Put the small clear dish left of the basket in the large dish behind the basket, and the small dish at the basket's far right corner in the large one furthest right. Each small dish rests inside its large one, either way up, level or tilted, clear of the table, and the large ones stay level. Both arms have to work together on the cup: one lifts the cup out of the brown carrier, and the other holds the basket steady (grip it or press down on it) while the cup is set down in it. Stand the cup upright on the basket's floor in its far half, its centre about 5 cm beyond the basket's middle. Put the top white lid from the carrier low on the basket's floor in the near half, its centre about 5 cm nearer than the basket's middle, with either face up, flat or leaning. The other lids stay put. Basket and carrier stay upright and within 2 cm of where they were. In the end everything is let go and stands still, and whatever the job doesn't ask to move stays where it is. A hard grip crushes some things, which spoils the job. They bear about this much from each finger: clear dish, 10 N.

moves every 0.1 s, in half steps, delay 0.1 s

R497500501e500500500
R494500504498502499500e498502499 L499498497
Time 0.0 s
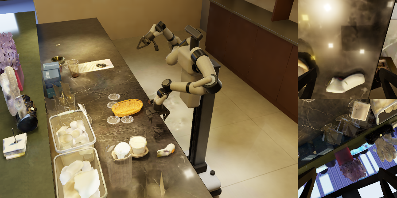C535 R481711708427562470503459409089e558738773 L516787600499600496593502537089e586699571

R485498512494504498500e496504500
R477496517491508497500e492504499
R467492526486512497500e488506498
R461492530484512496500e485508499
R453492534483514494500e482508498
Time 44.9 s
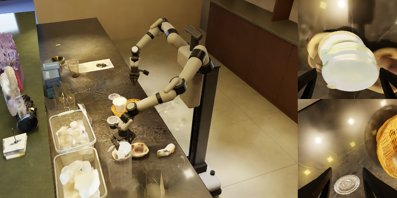C535 R474790716498597474491474404044e529690767 L465799556497600498577504564088e543711587

L505500498
L505500498
hold
hold
hold
hold
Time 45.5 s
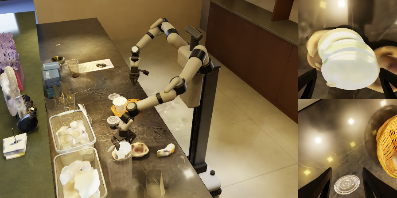C535 R474790716498597474491474404044e529690767 L466799556497600498576503565088e543711587

L501500503500500500495
L499500502500500500495
L500500500500500500492
L497500501500500500492
L497500501500500500492
L500502500500500500492
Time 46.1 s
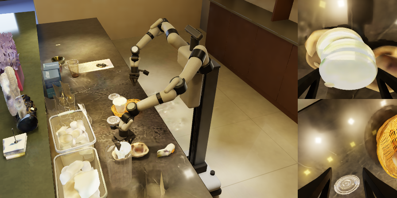C535 R474790716498597474491474404044e529690767 L466799556498600498576503565078e543711587

L500500500500500500495
L499500502500502500495
L500470500500500500506
L500440500
L509446527497510501500
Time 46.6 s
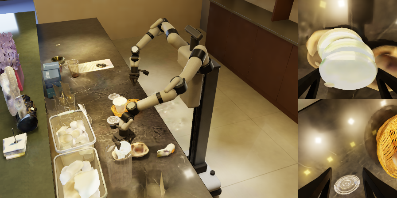C535 R474790716498597474491474404044e529690767 L466797556497600498576504565077e544710586

L524474551498520499500
L531502567499526497500
L520500537498514499500
L513492539497514501500
L519490546495520502500
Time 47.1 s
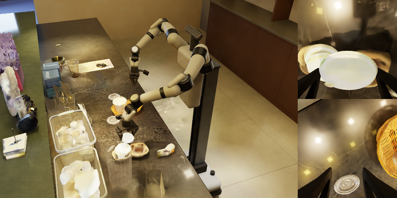C535 R474790716498597474491474404044e529690767 L470792569498600497586504552077e551703582

L526494567497526501500
L518496543500516500500
L515494540497514501500
L521494546496520500500
L526496569496526500500
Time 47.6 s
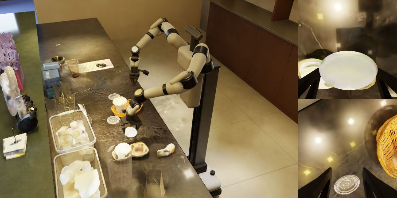C535 R474790716498597474491474404044e529690767 L475791581497600495593505537077e555699581

L511496545497516501500
L511494540497516501500
L519494546496522500500
L526496569496528500500
L512496543497518503500
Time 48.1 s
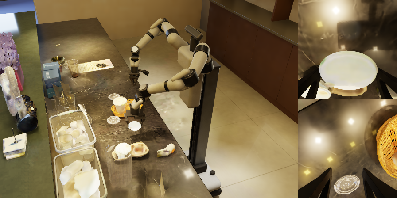C535 R474790716498597474491474404044e529690767 L481790596497600495598504518077e557695581

L511494540497516503500
L515494550495522502500
L523496570496528500500
L516494572496530500500
L514494573495530502500
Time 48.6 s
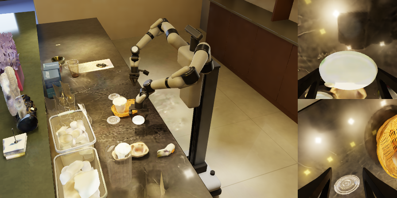C535 R474790716498597474491474404044e529690767 L486789609495600493600505499077e557692583

L514496567497528501500
L514498567497530501500
L509496567496532500500
L509496561496528500500
L508498565496526499500
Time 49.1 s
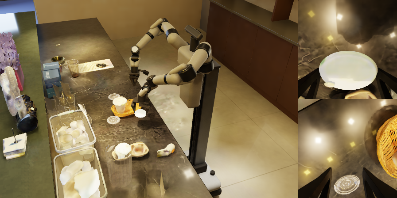C535 R474790716498597474491474404044e529690767 L489789626492599492597506475077e553691586

L507500567496526499500
L510500572497526497500
L505502574497526497500
L499502572495526496500
L495504577495526496500
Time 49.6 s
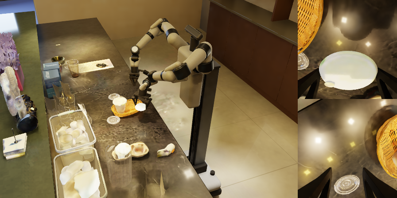C535 R474790716498597474491474404044e529690767 L489788642489599492589506456078e546691592

L498502552497518497500
L490504550496518499500
L480504554494522498500
L474504571494528498500
L488502555499520497500
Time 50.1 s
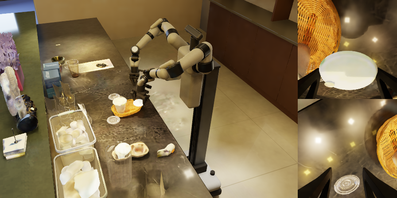C535 R474790716498597474491474404044e529690767 L485789656488599490580504440078e538693600

L485512546497520497500e476524525
L478520543495524496500
L476520553494526498500
L493512542497518497500
L495518526497514497500
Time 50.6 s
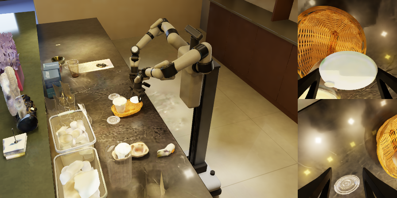C535 R474790716498597474491474404044e529690767 L479792669486599491567503426078e531698608

L489524513496514499500
L490526509496512499500
L496524516499512497500
L499520515498510499500
L497516508498508499500
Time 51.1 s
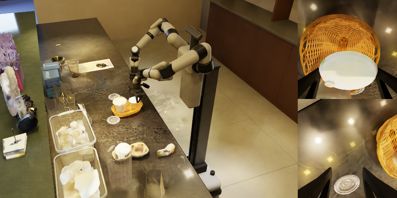C535 R474790716498597474491474404044e529690767 L476796673486599491560501420078e528702612

L497512508498508499500
L495512507498506499500
L497510508
L500512506500506500500
L500512506498508499500
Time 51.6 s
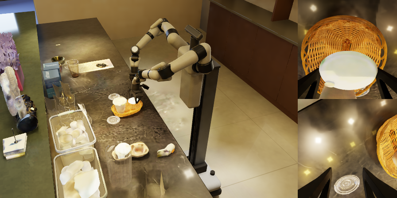C535 R474790716498597474491474404044e529690767 L475799674486599491557500418078e527704614

L500510504
L502504505
L503502503
hold
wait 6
L498522499
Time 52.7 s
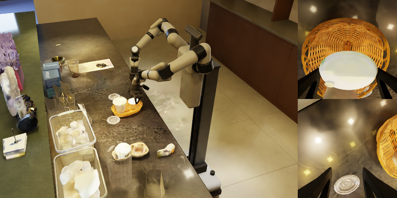C535 R474790716498597474491474404044e529690767 L475800675486599491555500416078e527705615

L498538499
L499544502
L498524506
L498518506
L497518503
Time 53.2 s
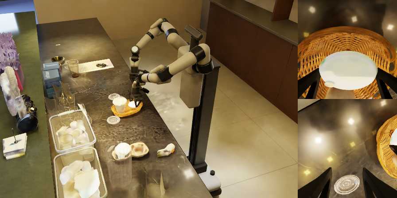C535 R474790716498597474491474404044e529690767 L475807675486599490554499416078e526710616

L497520501
L497516501
L497512503
L497512501
L497510501
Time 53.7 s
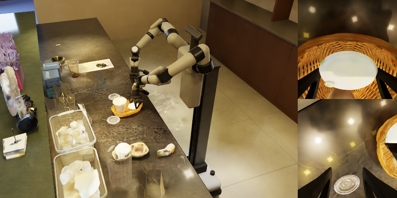C535 R474790716498597474491474404044e529690767 L474811675486599490554499416078e525712617

L497510501
L497512501
L497508501
hold
L497498503
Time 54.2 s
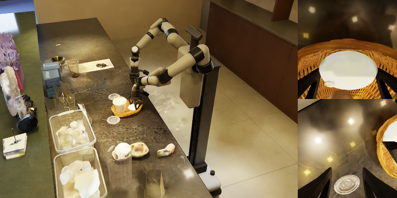C535 R474790716498597474491474404044e529690767 L475813675487599490554499416078e525714618

L497498501
hold
hold
hold
L498500499502498501514
L498500499502500501508
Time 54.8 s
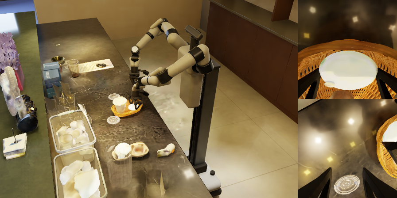C535 R474790716498597474491474404044e529690767 L474813675486599491554500416079e525714618

L500500500500500500505
hold
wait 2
L501454498
L501408498
L504384482
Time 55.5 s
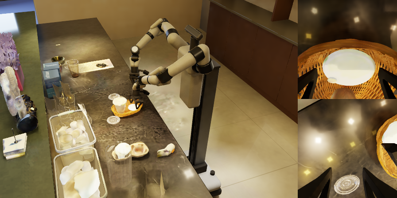C535 R474790716498597474491474404044e529690767 L475808677486599493553501415086e526711616

L515394459
L529416428494496498500
L531428411496496499500
L531432405
L533434405
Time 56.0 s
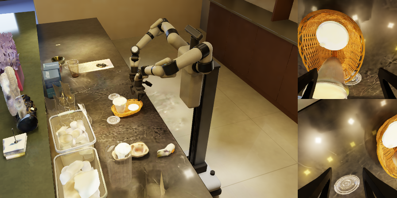C535 R474790716498597474491474404044e529690767 L480786665485599492553501415086e535692605

L533434410
L533434410
L533434412
L532434414
L532434414e593466462
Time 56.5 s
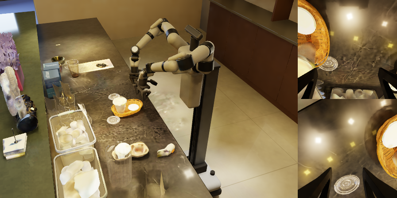C535 R474790716498597474491474404044e529690767 L489770643486599490553499415086e553678593

L534434414e595472467
L521460444
L509484476
L506500502
L506500502
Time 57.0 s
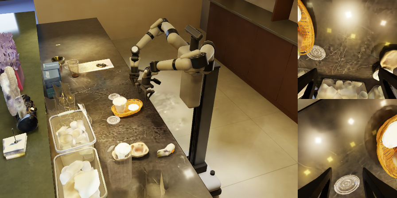C535 R474790716498597474491474404044e529690767 L493760630484598492554501416086e568673587

L504500501
L504500501
hold
hold
hold
hold
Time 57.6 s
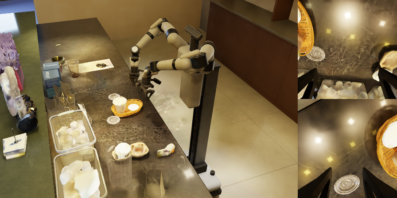C535 R474790716498597474491474404044e529690767 L494760630486599491554500416086e568673587

hold
hold
hold
hold
hold
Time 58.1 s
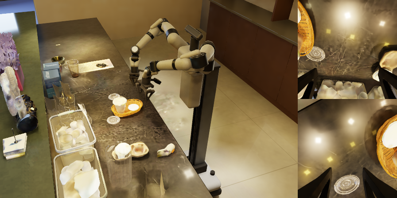C535 R474790716498597474491474404044e529690767 L494760630486599491554500416086e568673587

hold
hold
hold
hold
hold
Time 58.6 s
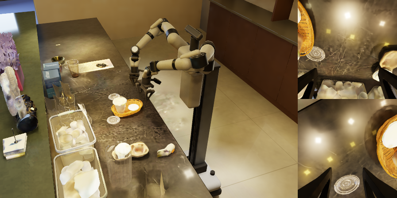C535 R474790716498597474491474404044e529690767 L494760630486599491554500416086e568673587

done
